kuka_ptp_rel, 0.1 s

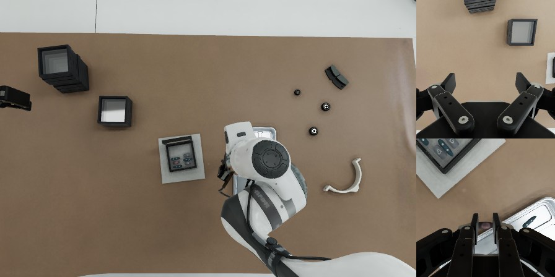R joints 16 10 17 -125 1 144 -26, 489 -73 71, 8 14 -99, 85 -53 -1, 21. L joints 1 0 -3 -97 -1 101 1, 581 421 315, 3 -1 -100, 0 -100 1, 88. Camera 427 7 886, 15 -3 -99, 0 -100 3

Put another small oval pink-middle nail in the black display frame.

R: PTP_REL {A1 2.14, A2 1.05, A3 -0.94, A4 1.53, A5 -1.46, A6 -0.15, A7 6.70}
R: GRIP(0.0)
